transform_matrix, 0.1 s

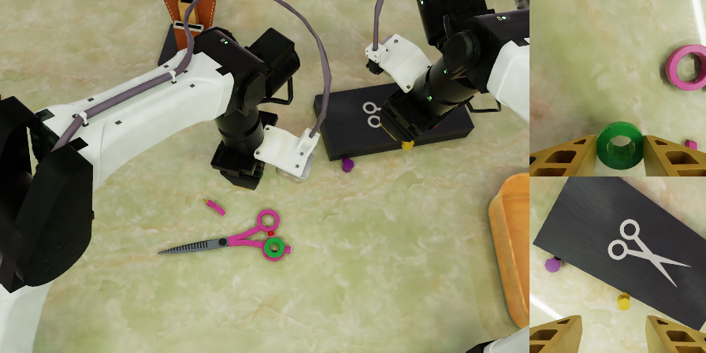R 372 -233 132, 29 4 -96, 66 -73 17, 41. L 317 -9 57, -5 -18 -98, -94 35 -1, 29. Camera 2 3 707, 42 -4 -91, -2 -100 4
right matrix: 0.693 0.660 0.290 0.372 0.680 -0.732 0.041 -0.233 0.239 0.168 -0.956 0.132; gripper: 0.041
left matrix: -0.341 -0.938 -0.053 0.317 -0.922 0.345 -0.177 -0.009 0.184 -0.011 -0.983 0.057; gripper: 0.029

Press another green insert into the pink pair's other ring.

right matrix: 0.703 0.634 0.322 0.382 0.654 -0.754 0.059 -0.233 0.280 0.170 -0.945 0.144; gripper: 0.042
left matrix: -0.695 -0.699 -0.169 0.263 -0.678 0.715 -0.169 -0.025 0.239 -0.003 -0.971 0.064; gripper: 0.000
